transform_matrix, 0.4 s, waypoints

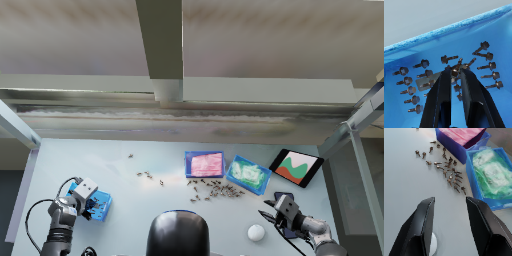R 188 -246 131, 47 70 -54, 82 -57 -2, 32. L 216 317 30, 30 -23 -93, -57 -82 3, 9. Camera 1 -7 1031, 45 -1 -89, 1 -100 2
right matrix: 0.326 0.821 0.470 0.188 0.437 -0.571 0.695 -0.246 0.839 -0.021 -0.544 0.131; gripper: 0.032
left matrix: 0.768 -0.569 0.295 0.216 -0.519 -0.822 -0.234 0.317 0.376 0.026 -0.926 0.030; gripper: 0.009

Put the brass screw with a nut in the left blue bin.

right matrix: 0.324 0.821 0.471 0.188 0.437 -0.571 0.695 -0.246 0.839 -0.019 -0.544 0.131
left matrix: 0.763 -0.569 0.305 0.218 -0.522 -0.822 -0.227 0.320 0.380 0.014 -0.925 0.033; gripper: 0.000
